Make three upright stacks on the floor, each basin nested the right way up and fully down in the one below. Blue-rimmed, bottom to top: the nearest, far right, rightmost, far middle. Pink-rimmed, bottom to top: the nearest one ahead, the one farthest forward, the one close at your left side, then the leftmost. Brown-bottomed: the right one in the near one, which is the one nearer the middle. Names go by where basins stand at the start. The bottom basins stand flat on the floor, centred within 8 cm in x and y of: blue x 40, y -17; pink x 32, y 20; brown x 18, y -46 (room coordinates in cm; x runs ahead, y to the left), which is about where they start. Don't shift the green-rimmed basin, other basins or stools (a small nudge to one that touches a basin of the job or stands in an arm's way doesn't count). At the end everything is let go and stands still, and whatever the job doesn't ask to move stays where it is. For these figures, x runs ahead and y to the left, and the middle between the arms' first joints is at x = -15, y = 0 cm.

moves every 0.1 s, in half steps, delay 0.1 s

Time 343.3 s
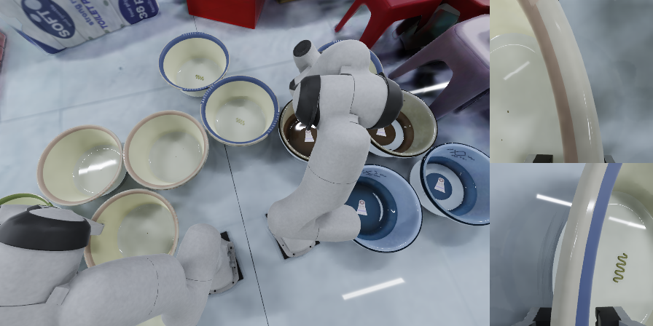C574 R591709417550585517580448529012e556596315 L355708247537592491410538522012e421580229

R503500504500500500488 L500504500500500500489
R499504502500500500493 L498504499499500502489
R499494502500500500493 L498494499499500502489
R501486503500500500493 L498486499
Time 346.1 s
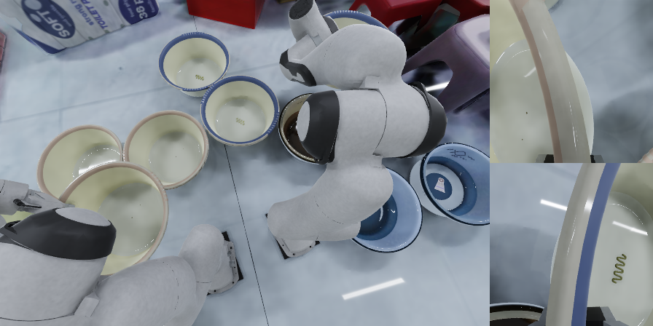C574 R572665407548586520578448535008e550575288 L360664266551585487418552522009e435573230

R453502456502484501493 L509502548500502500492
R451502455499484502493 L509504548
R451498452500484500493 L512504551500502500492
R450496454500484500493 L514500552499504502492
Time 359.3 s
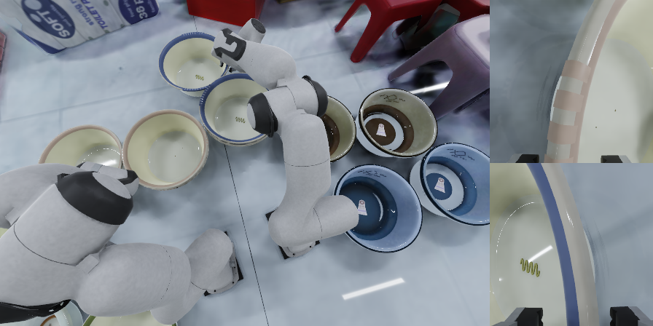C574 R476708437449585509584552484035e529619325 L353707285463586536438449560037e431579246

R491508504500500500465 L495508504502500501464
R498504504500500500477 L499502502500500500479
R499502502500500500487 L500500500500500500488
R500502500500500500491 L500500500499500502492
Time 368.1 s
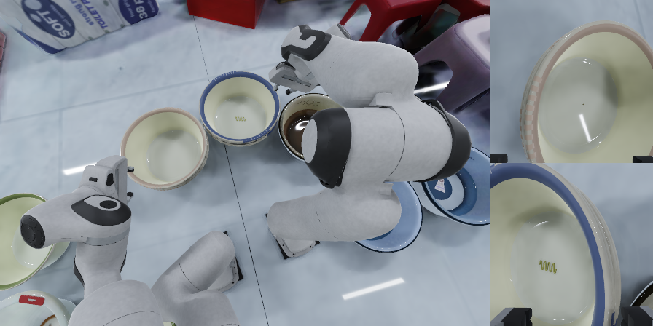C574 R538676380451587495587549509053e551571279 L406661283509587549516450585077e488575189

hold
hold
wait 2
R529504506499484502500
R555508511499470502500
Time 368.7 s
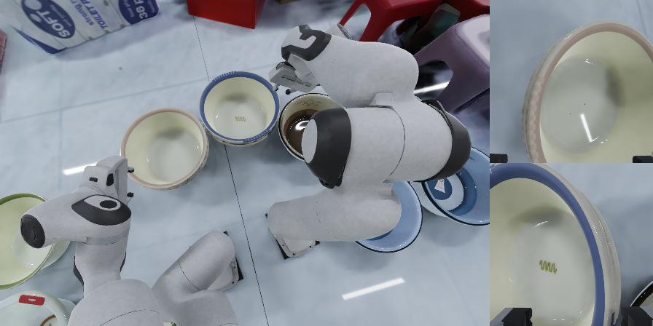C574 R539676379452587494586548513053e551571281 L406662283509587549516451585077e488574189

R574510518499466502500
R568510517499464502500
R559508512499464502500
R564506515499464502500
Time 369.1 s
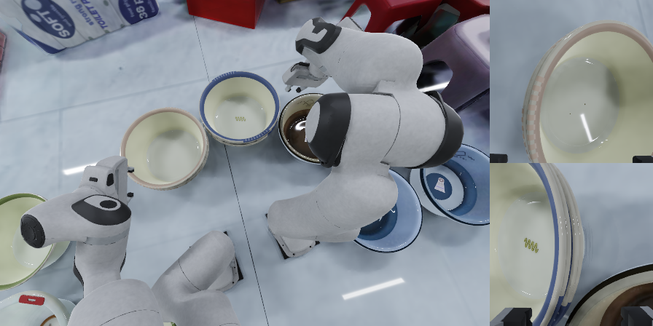C574 R553678382455587481580549535053e555575289 L406662283509587549516451585077e488574189

R571506514499466502500
R567506514497466501500
R564506515497464501500
R564506515499464502500
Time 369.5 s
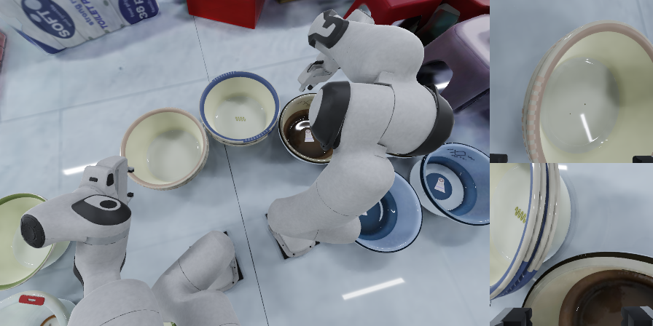C574 R568679384461587469568550554053e559580297 L406662283509587549516451585077e488574189

R567506514499464502500
R568506513499464502500
R567506514497466501500
R566508516497466501500
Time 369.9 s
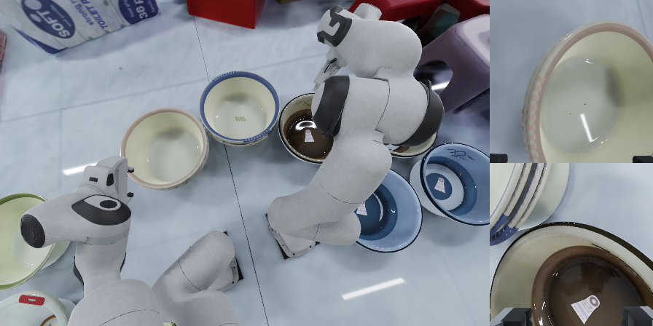C574 R582681387470587460552550570053e562586304 L406662283509587549516451586077e488574189

R567506514499464502500
R567506514499464502500
R567506514497466501500
R567506514497466501500
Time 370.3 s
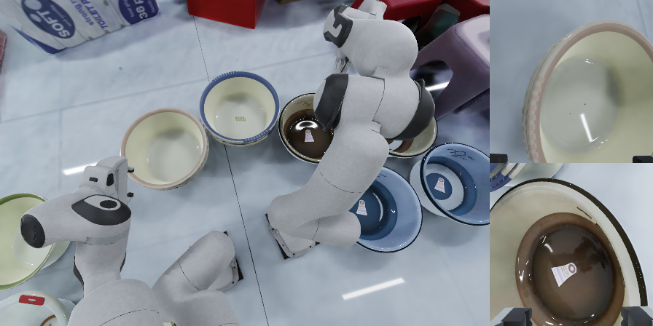C574 R596682389482586453532551580053e566593310 L406662283509587549516451586077e488574189

R567508514499464502500
R567508514499464502500
R567508514499466502500
R567510514497466501500
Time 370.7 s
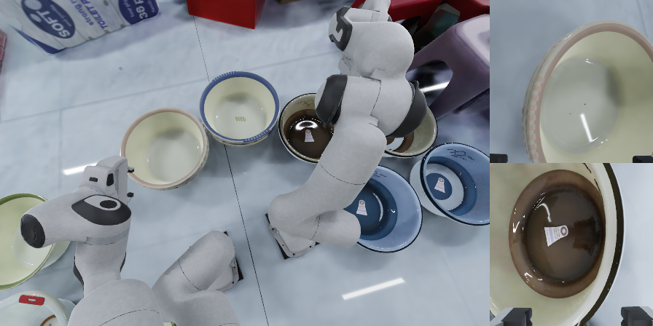C574 R610683392494586449509551586053e570600314 L406662283509587549516451586077e488574189

R568510513497466501500
R565510513499466502500
R565514513499464502500
R567516514500464500500
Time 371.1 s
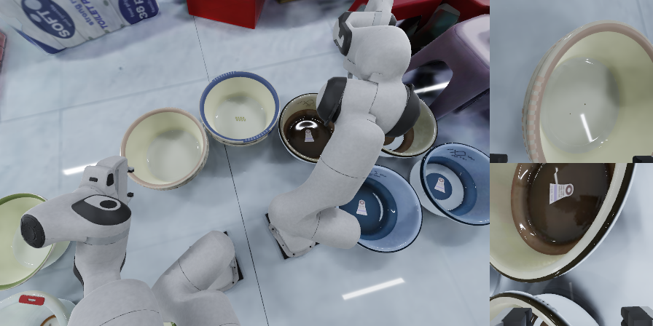C574 R624685394508586449487552585053e573606317 L406662283509587549516451586077e488574189

R565518513500466500500
R565518513499466502500
R539512507499480502500
R532514508500484500500
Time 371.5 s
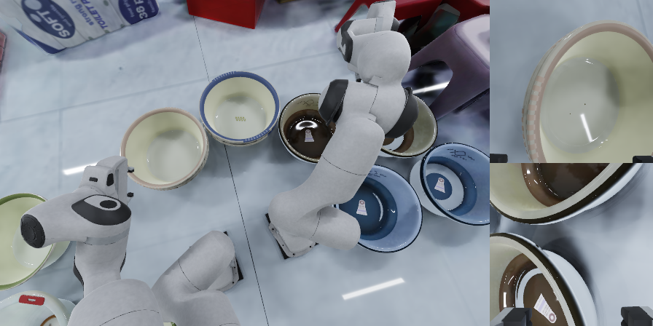C574 R636689397519585451469552580053e576610319 L406662283509587549516451586077e488574189

R533514510499478502500
R541516508500478500500
R526514502499490502500
R516508504499490502500
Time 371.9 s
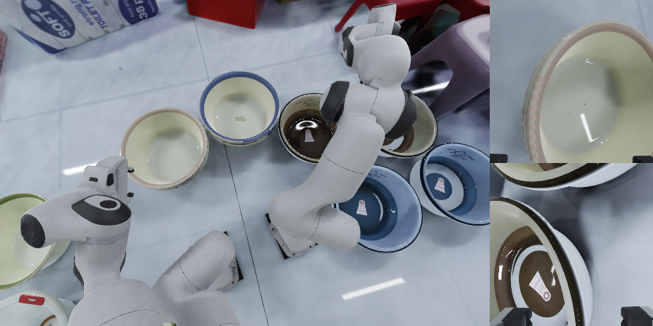C574 R643691398525585454459552575053e578612319 L406662283509587549516451586077e488574189

R515508506499488502500
R521512504500490500500
R520512501500492500500
R516508504500492500500
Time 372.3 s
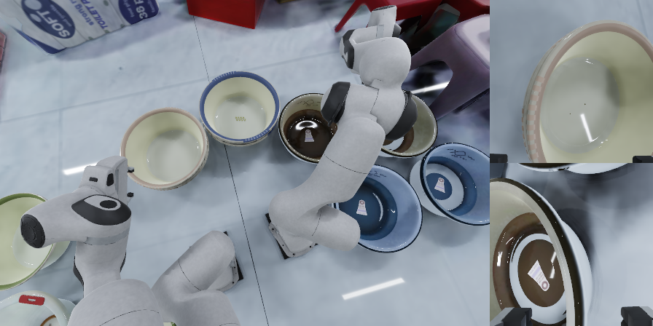C574 R646692399529585456454553572053e578613320 L406662283509587549516451586077e488574189

R513508505499492502500
R514510503499492502500
R515510501502492501500
R509506500
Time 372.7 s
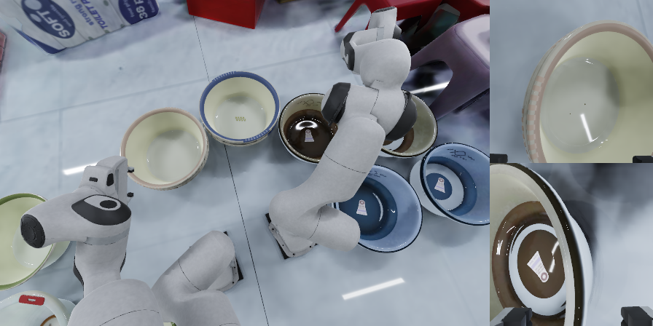C574 R649693400531585458450553569053e579614320 L406662283509587549516451586077e488574189

R501504498
hold
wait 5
R511524488
R520548474
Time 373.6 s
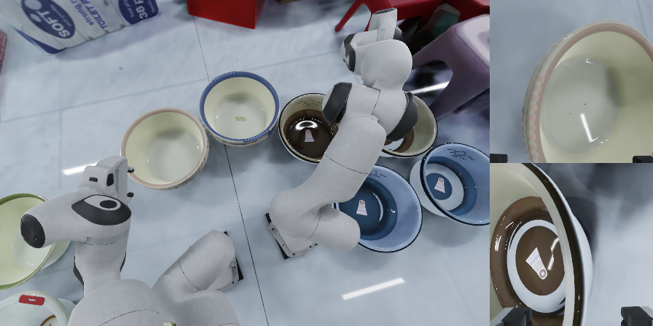C574 R649695399531585458449552569053e580614319 L406662283509587549516451586077e488574189

R525564468
R524560472
R515546479500500500491
R515540481500500500491
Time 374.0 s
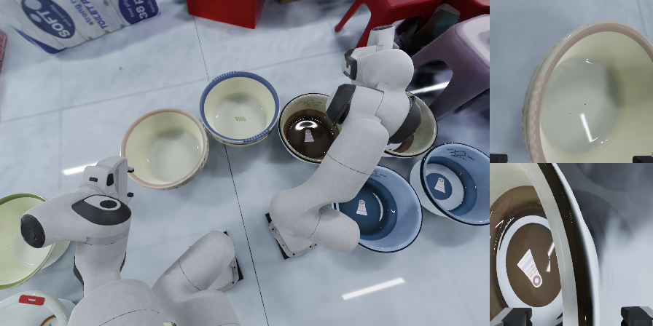C574 R653707393530585458449552568042e583615319 L406662283509587549516451586077e488574189

R512528486501500498487
R509518491501500498489
R504508497499500497466
R503504499501500498478
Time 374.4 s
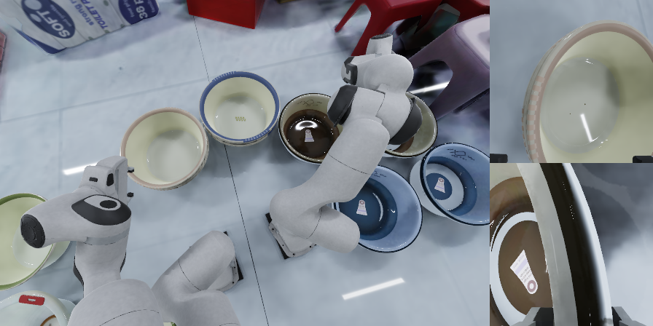C574 R655712390530585458449552568013e584616318 L406662283509587549516451586077e488574189

R502500501501500498487
R500502500500502500490
R500492500500502500490
R499484502500502500490
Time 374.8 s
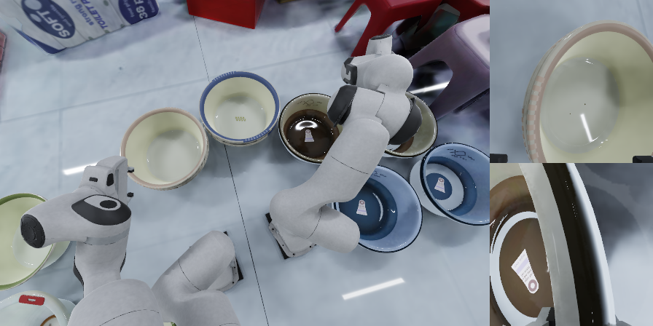C574 R655711390531585457449553568010e583615318 L406662283509587549516451586077e488574189

R497446501
R494414499
R486394497
R478402495
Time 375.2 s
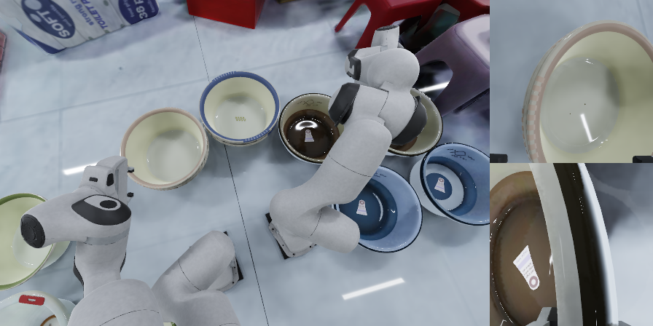C574 R654696391530585458450552569009e582609316 L406662283509587549516451586077e488574189

R467418494
R461418493
R454424492
R454434492
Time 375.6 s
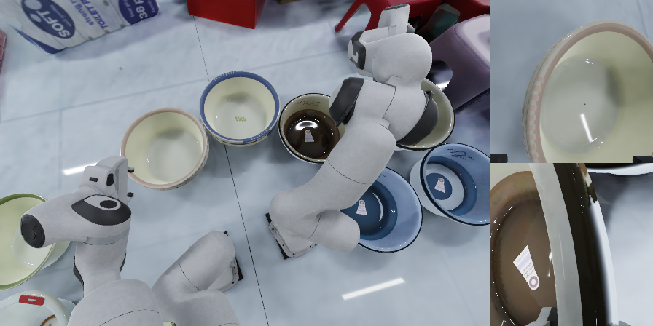C574 R647680390530585458449552569009e577600312 L406662283509587549516451586077e488574189

R474468493
R494490495
R506502497
R504498500
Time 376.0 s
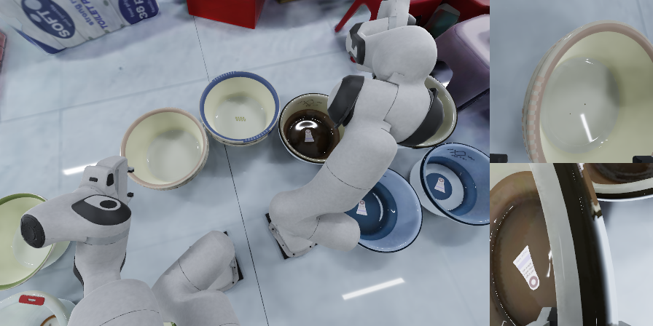C574 R643677389530585457449552569009e575596310 L406662283509587549516451586077e488574189

R500494500
R501494498
R501498498
hold
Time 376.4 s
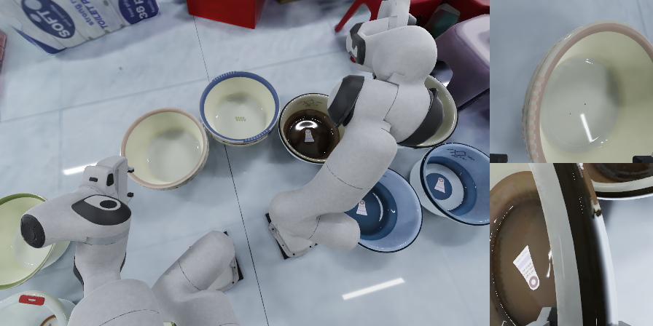C574 R643676390531585457450553569009e574596310 L406662283509587549516451586077e488574189

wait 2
R471500499500502500491
R442500499500506500491
R421498500502508501491
R427498498502506501491
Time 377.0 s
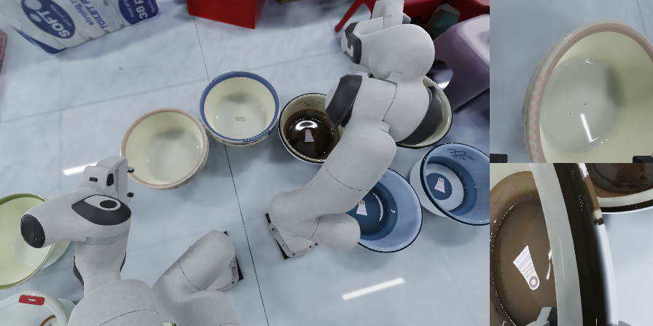C574 R633676390529585456452553570009e572594309 L406662283509587549516451586077e488574189

R437500495502508501491
R433502495500508500491
R428500499499508502491
R428500499499508502491
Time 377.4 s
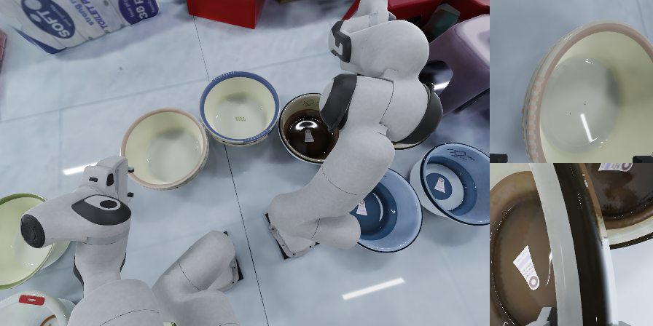C574 R620676389527585455455553572009e567590307 L406662283509587549516451586077e488574189

R432500496502508501491
R432500496502508501491
R429500497502508501491
R431500498499508502491
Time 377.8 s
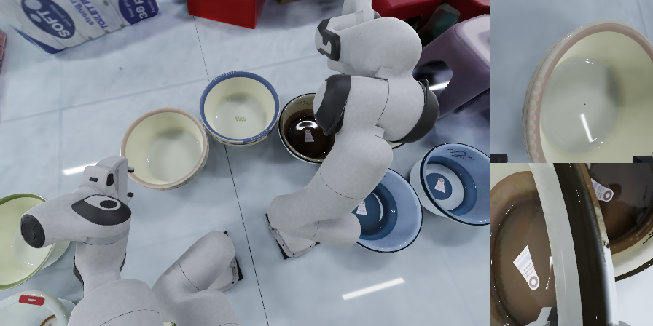C574 R605675389524586454459552575009e563587305 L406662283509587549516451586077e488574189

R432500496499508502491
R430500495500508500491
R429502497502508501491
R430508495502508501491
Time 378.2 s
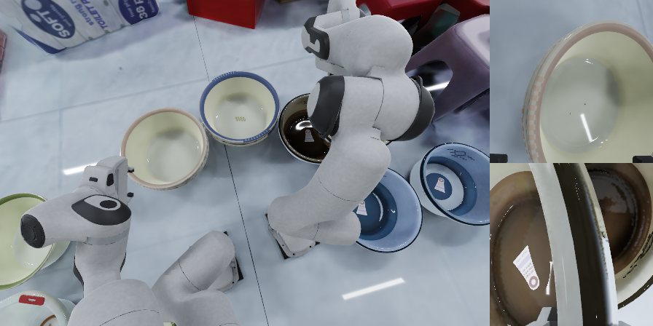C574 R591675389522585453462552577009e559586304 L406662283509587549516451586077e488574189

R434516497499508502491
R437522496499506502491
R445538498499508502491
R454550498502508501491
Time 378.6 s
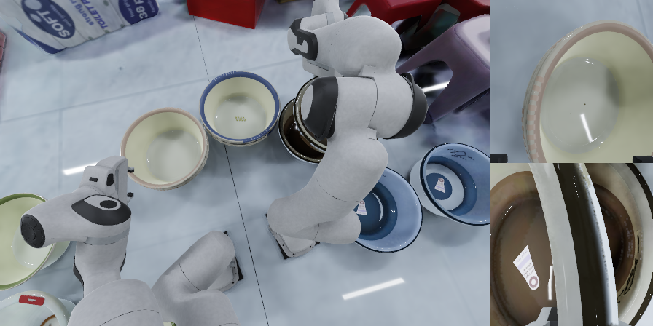C574 R578680388519585452466552578009e556586305 L406662283509587549516451586077e488574189

R475564501502508501491
R487566503502508501491
R496564503
R498560504
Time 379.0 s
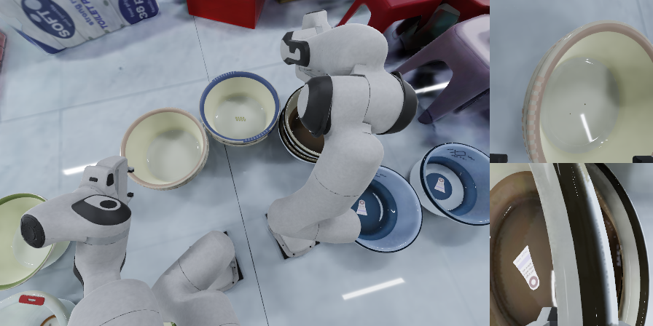C574 R574693388517586451469551580009e556589309 L406662283509587549516451586077e488574189

R497542501
R497528501
R498506504500500500514
R497496505500500500512
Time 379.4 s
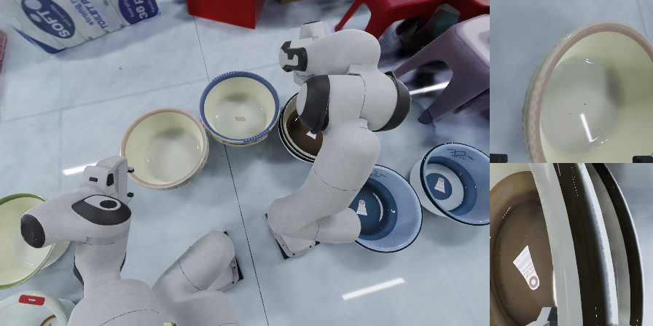C574 R574700388517586451469551580009e556592311 L406662283509587549516451586077e488574189

R498490508500500500528
R495492509500502500515
R495494509499502502524
R494492511501500503515
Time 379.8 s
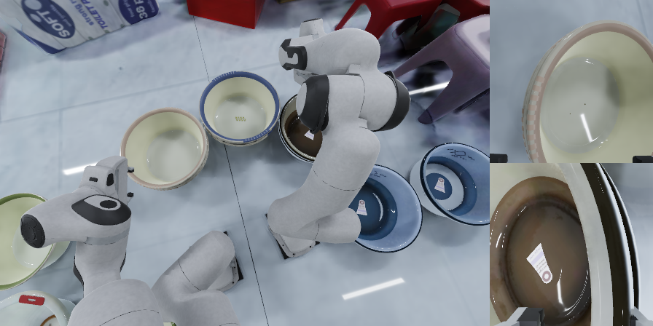C574 R574698389517585451470552580044e556592311 L406662283509587549516451586077e488574189

R493480519501500503509
R491468522
R490432524502502501525
R491408518502502501525
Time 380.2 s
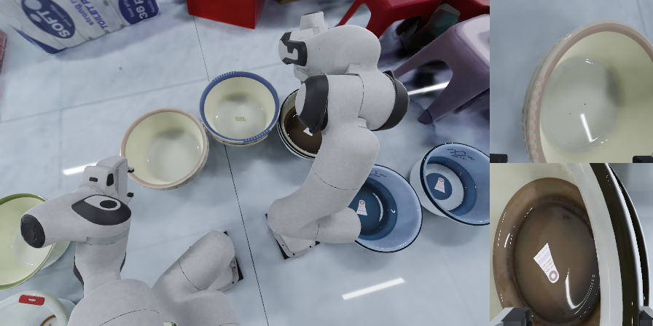C574 R573690393517586451469552580064e556591311 L406662283509587549516451586077e488574189

R491392513501500503514
R491392513
R492442512
R495490506
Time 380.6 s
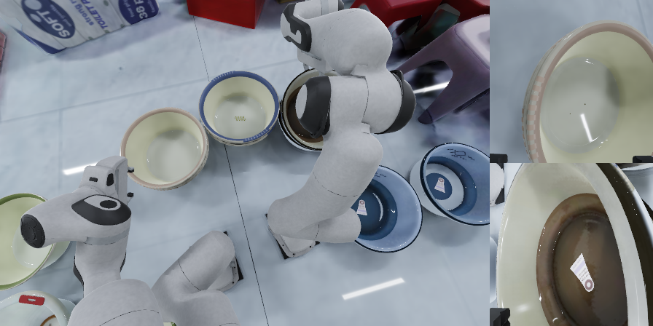C574 R572669395517586452469551580078e555588308 L406662283509587549516451586077e488574189

R499516502
R500508504
R499498502
hold
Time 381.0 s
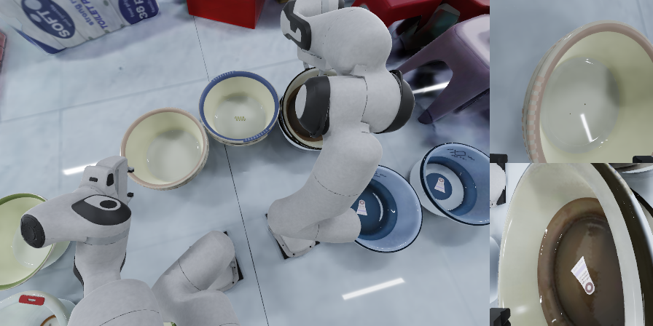C574 R572671395517586451469551580078e555589308 L406662283509587549516451586077e488574189

R498504499
hold
hold
hold
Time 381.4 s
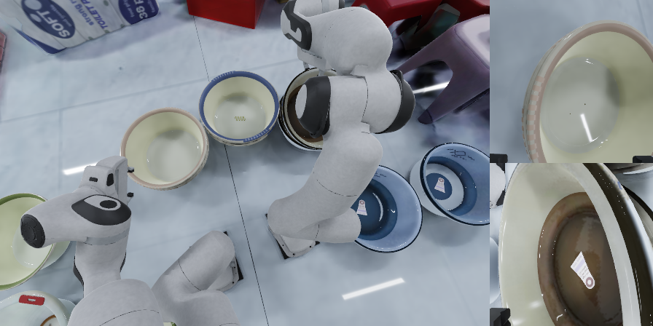C574 R572671395516586451469551580078e555589308 L406662283509587549516451586077e488574189

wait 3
R500516500
R501532498
R502550496
R503552495
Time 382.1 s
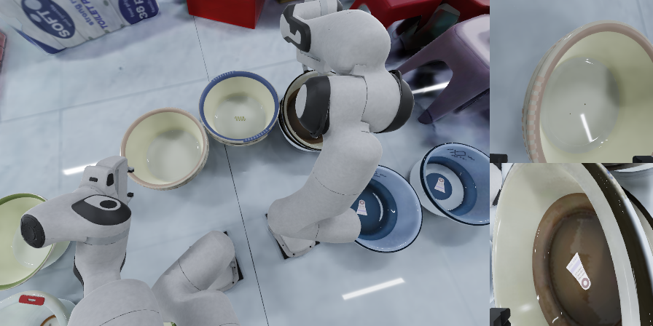C574 R572677395516586451469551580078e555590309 L406662283509587549516451586077e488574189

R503552495503500499500
R502552496506500501500
R503550495516500504500
R504550493521500507500
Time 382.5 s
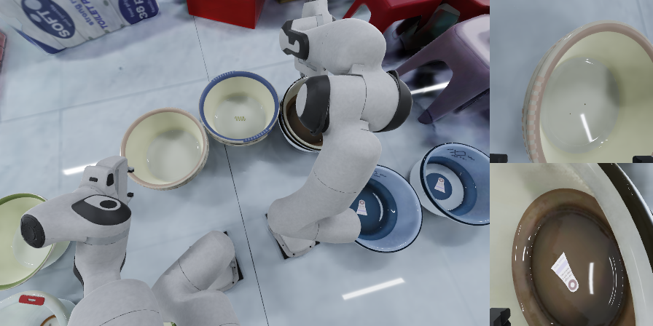C574 R572688395515588456469547583078e556589309 L406662283509587549516451586077e488574189

R504546488527500509500
R500544491530500511500
R501542494533500510500
R501544489530500511500
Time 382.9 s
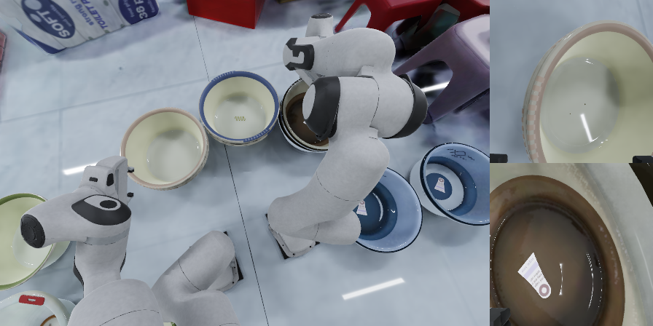C574 R573695395508597477467524591078e558585304 L406662283509587549516451586077e488574189

R501548489527500509500
R502540496527500509500
R498518504523498507500
R496520498519498507500
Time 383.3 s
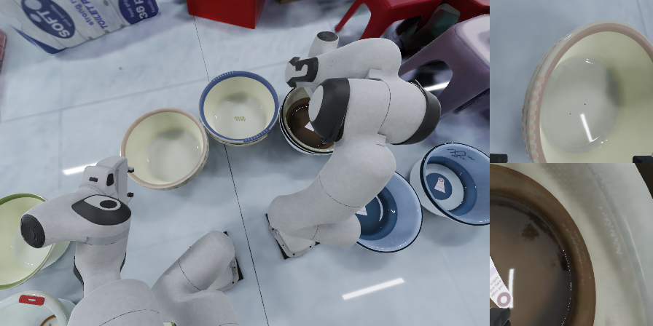C574 R573703394502600496466505594078e560583301 L406662283509587549516451586077e488574189

R496516503509500505500
R495516504
R495512509
R493512514
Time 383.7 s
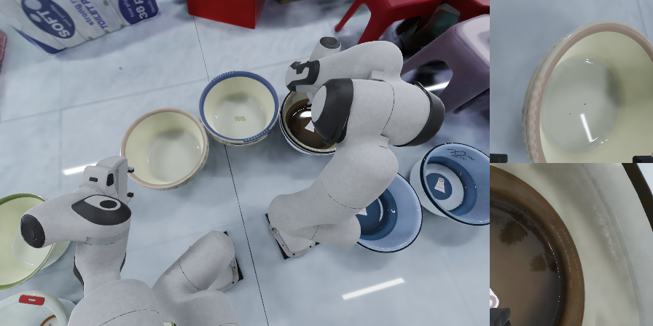C574 R572703395500600500466500594078e560583300 L406662283509587549516451586077e488574189

R491510513
R490510515
R493510510
R497510505
